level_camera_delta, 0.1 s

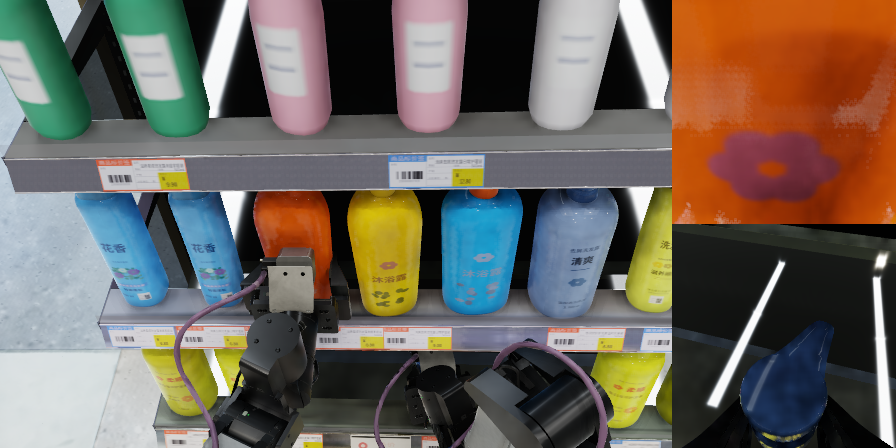R 58 1062 620, -17 45 88, 98 -2 20, 32. L -107 736 597, 7 -4 100, 100 0 -7, 79. Camera 1077, -6 74 67, 100 8 0

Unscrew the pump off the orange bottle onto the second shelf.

R502501506502501501468 L500530501490500505460
